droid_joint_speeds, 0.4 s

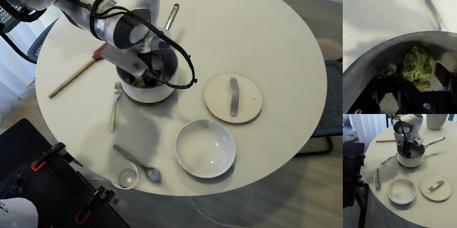R joints -5 27 9 -119 -5 134 0, 530 40 48, -21 0 -98, -10 99 2, 56. Camera 273 -321 671, 35 30 -89, 65 -76 0

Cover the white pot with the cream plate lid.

[-0.02, -0.19, 0.02, 0.11, 0.05, -0.29, -0.04, 0.33]
